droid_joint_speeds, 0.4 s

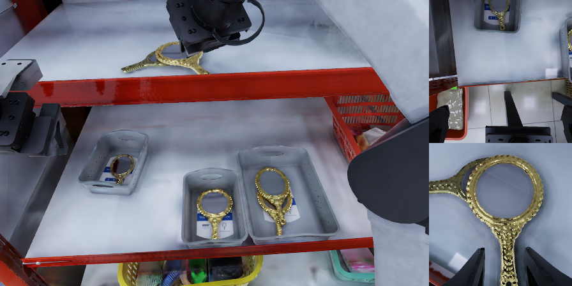R joints 41 112 142 -80 5 6, 352 60 381, 53 35 -77, 56 -83 0, 31. L joints 23 61 83 -88 9 20, 190 282 309, 43 1 -90, 2 -100 0, 90. Camera -85 3 567, 75 5 -66, 5 -100 -2

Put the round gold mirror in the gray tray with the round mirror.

[0.00, 0.00, 0.00, 0.00, 0.00, 0.00, 0.65, 0.00, 0.00, 0.00, 0.00, 0.00, 0.00, 0.00]
